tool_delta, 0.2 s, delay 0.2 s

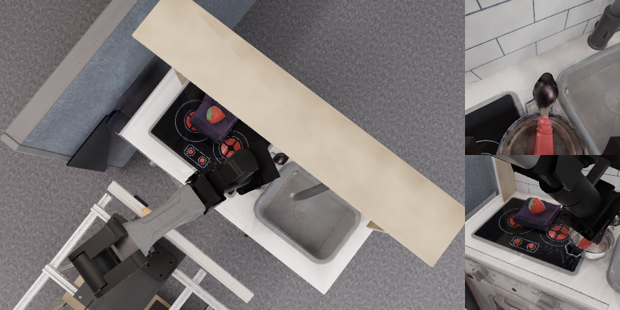R 39 1218 60, 61 75 27, 41 -1 -91, 42. Camera 1251, -1 100 8, 100 1 0

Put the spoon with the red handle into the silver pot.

R533502448500505500499
